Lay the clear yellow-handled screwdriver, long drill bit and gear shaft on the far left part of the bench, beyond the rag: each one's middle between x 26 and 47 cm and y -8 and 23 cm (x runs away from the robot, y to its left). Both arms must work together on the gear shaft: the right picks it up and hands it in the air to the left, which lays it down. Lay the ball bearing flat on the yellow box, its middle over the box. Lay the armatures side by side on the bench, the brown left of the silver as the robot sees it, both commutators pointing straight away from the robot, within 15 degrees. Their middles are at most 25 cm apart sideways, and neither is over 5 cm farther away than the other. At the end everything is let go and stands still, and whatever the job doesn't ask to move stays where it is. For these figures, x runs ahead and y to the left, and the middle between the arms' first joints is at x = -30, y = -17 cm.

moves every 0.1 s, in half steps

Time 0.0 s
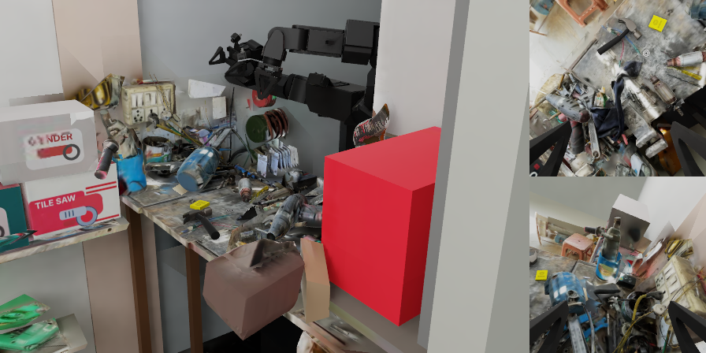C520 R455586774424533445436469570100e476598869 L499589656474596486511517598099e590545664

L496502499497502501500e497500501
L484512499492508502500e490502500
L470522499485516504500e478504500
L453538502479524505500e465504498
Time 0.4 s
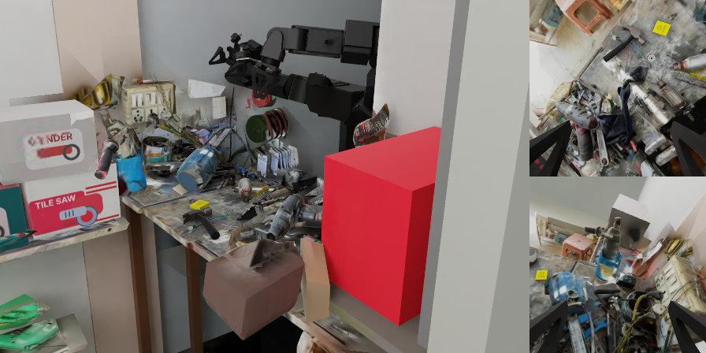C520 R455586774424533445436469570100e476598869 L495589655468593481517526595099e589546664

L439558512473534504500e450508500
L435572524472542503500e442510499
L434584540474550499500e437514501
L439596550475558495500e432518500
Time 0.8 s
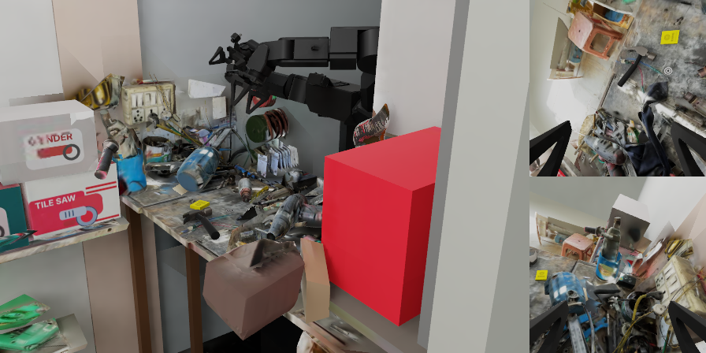C520 R455586774424533445436469570100e476598869 L480600660454585475544547577099e579548664

L446612562477566491500e427522501
L460624577480570487500e426526503
L480636583485572480500e425530504
L500644589488574475500e425534504
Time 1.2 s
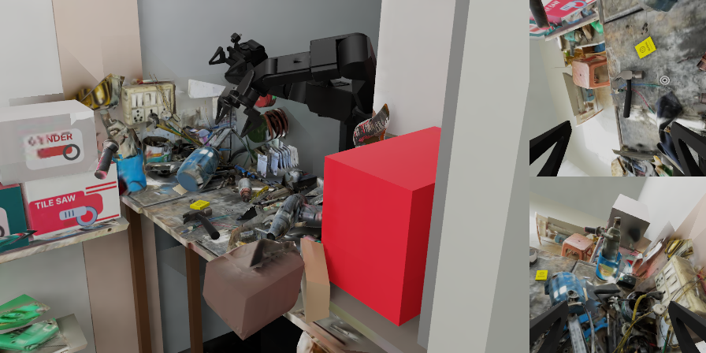C520 R455586774424533445436469570100e476598869 L472621675449585488578552536099e565552664

L520646584491570470500e426536505
L541642581496568463500e429538508
L557634570495564461500e433540510
L566622559498558460500e438540509
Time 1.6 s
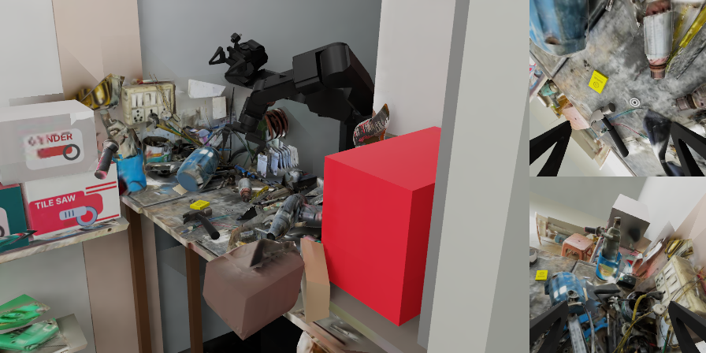C520 R455586774424533445436469570100e476598869 L480647689469595505594531490099e553559666

L572610547498550460500e443538509
L571594534499542463500e450536510
L567578526498536467500e457534510
L555560518497528472500e466528508
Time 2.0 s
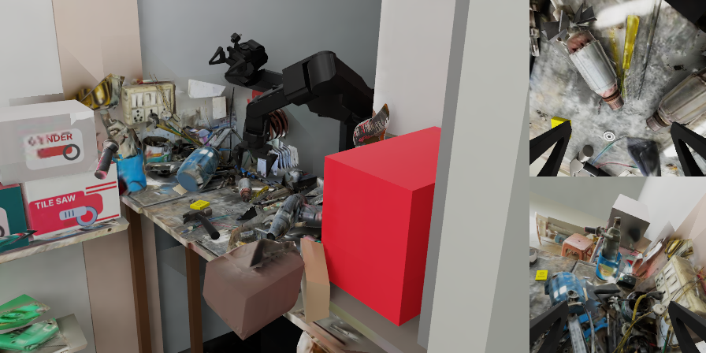C520 R455586774424533445436469570100e476598869 L492662695494599509593509463099e545565667

L546546514499520477500e471524507
L528532509497512486500e481516504
L517520504497506493500e489510502
L508514503
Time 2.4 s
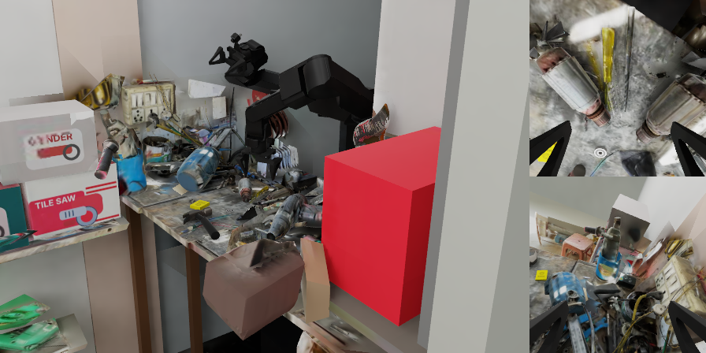C520 R455586774424533445436469570100e476598869 L496666696502600508591502458099e542567668

L508512503
L508512503
L508512503
L508512503
L506510502
L504506501
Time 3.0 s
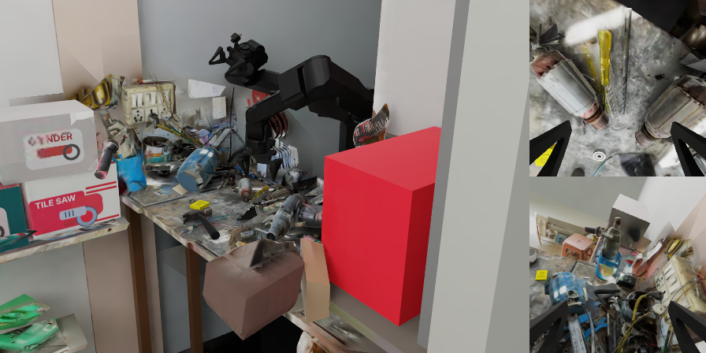C520 R455586774424533445436469570100e476598869 L497667696503600508590501457099e541567668

hold
hold
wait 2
L500506500500502500481
L500512500499502502481
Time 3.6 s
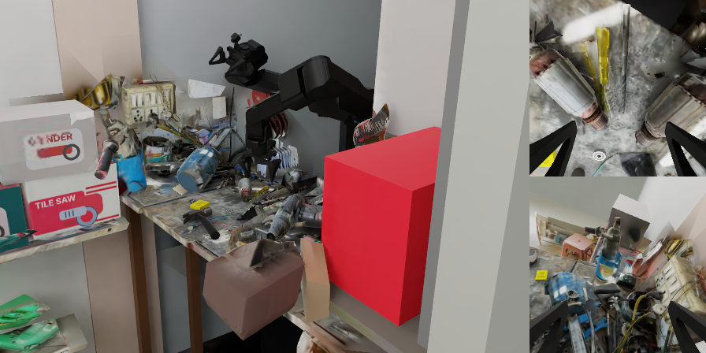C520 R455586774424533445436469570100e476598869 L497668696502600507590501456083e541568668

L503510502500500500492
L506510502498500499482
L503512499497500501481e501524481
L503512502498502499491e500528478
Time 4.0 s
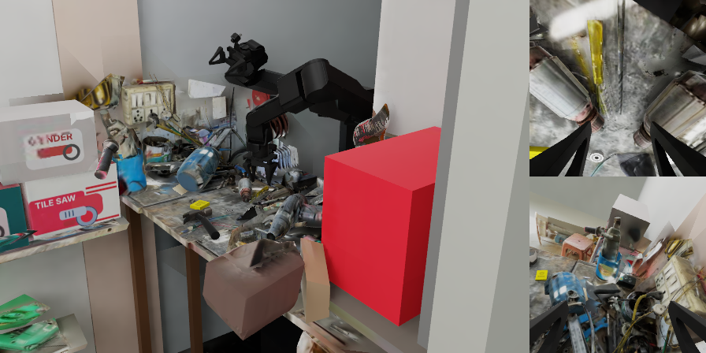C520 R455586774424533445436469570100e476598869 L498671695503600503589499454059e540570667

L499512512506500502482
L497504498499498504481
L498502496499498504492
L503508499502498501485
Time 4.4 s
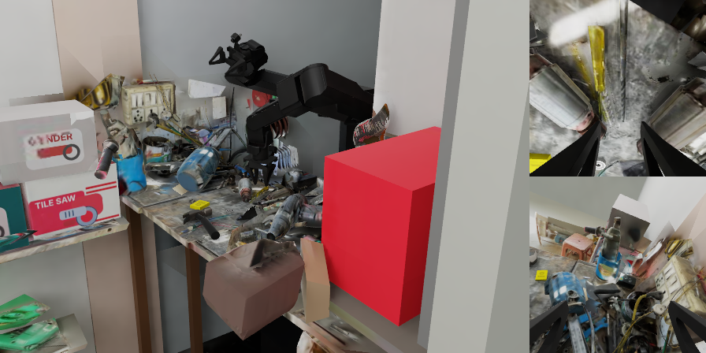C520 R455586774424533445436469570100e476598869 L497673696502600503589500454035e539573665

L503512499500500500484
L502510497500500500492e504518483
L501510496e504520483
L497510501
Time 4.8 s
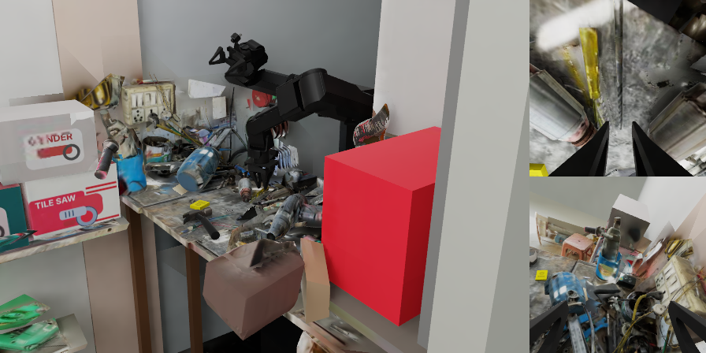C520 R455586774424533445436469570100e476598869 L498677696503600503588498453022e538576664

L495504497
L493504496
L493508496
L495510497
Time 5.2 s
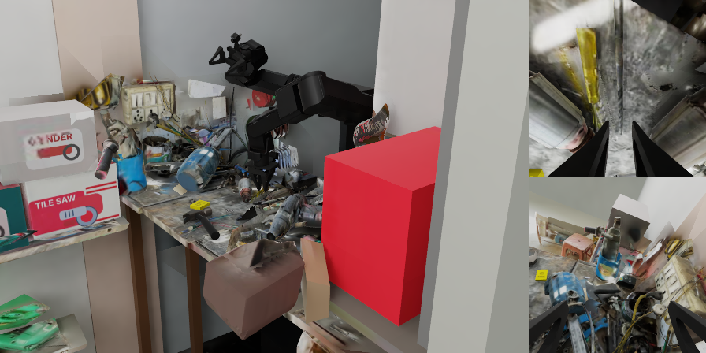C520 R455586774424533445436469570100e476598869 L498679697503600503588499452022e538578664

L496510495
L496510495
L496508495
L496510495
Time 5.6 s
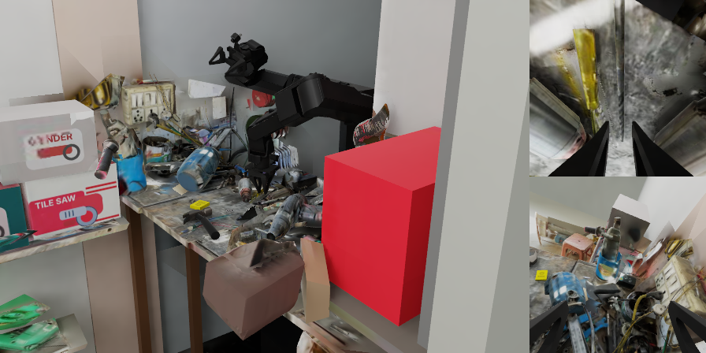C520 R455586774424533445436469570100e476598869 L498681697503600503588499452022e537580663

L495510494
L496510492
L497510491
L494512491
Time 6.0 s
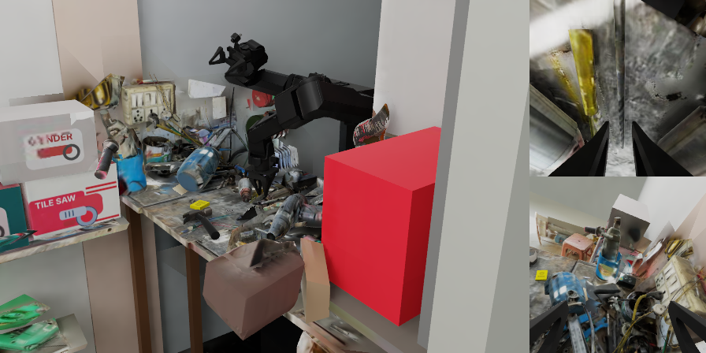C520 R455586774424533445436469570100e476598869 L499684697503600504588500452022e536582663

L494512491
L494512491
L494512491
L494510491
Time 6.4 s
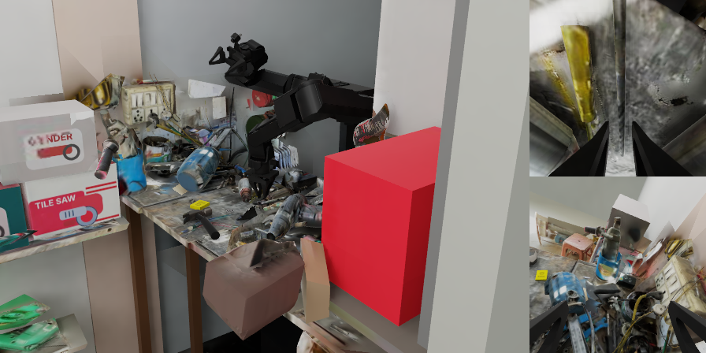C520 R455586774424533445436469570100e476598869 L499686697503600504588500452022e536584663

L495510489e497500505
L494510491e496498507
L500500500500500500500
L500500500
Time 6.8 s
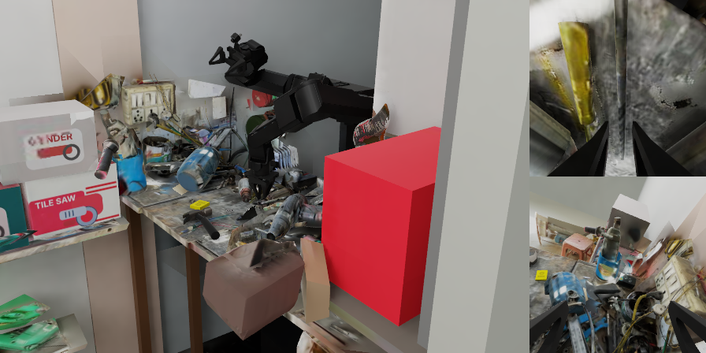C520 R455586774424533445436469570100e476598869 L498687697502600505588500453023e535584663

L498498496
L498496496
L499494494
L498494496
L498494496499498502494
L499494494499498502494
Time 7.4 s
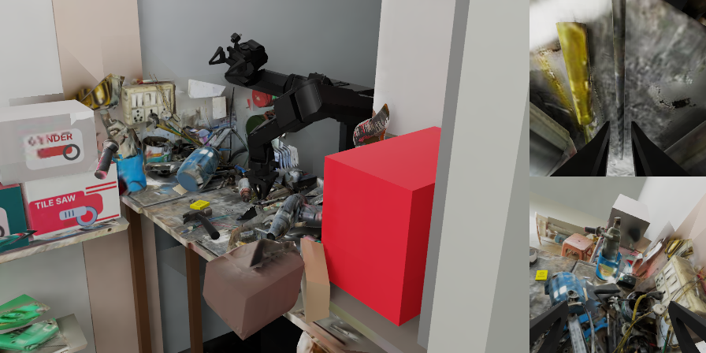C520 R455586774424533445436469570100e476598869 L499687697502600504588500453019e535584663

L497492498499498502480
L497492498500498500483
L497494498
L495496497
L498496499
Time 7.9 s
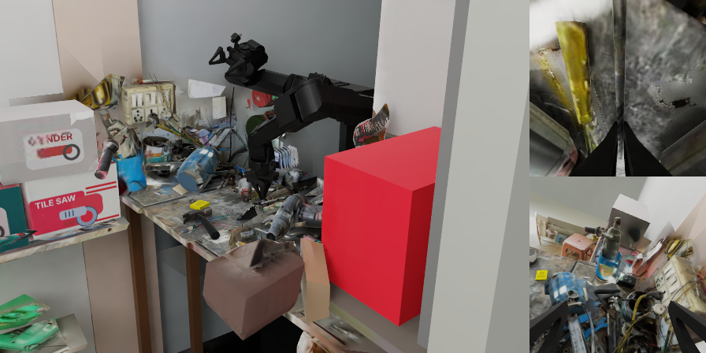C520 R455586774424533445436469570100e476598869 L499687697502600504588500453005e535583663

L497482498
L497468498
L492440497
L493420500
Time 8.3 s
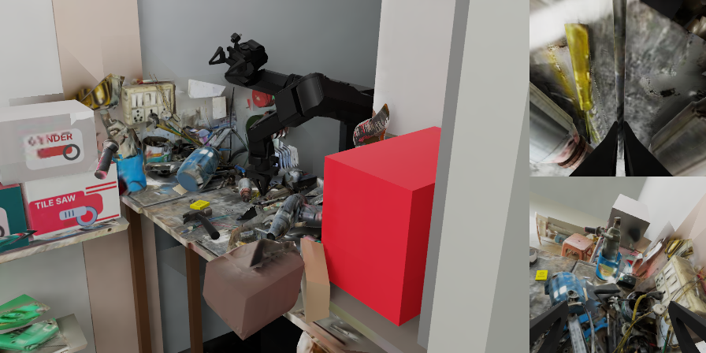C520 R455586774424533445436469570100e476598869 L499680696504600503589498454005e537579664

L492428502501502506496
L494448505501502506496
L502476504
L499488502e511500488
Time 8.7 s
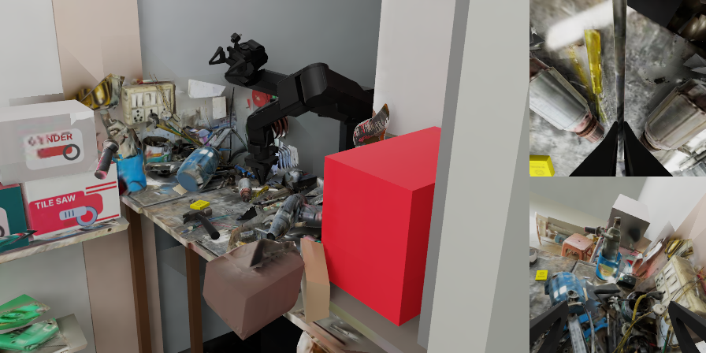C520 R455586774424533445436469570100e476598869 L498673697503600503588499452005e540572666

L497492501e511504488
L496494502
hold
hold
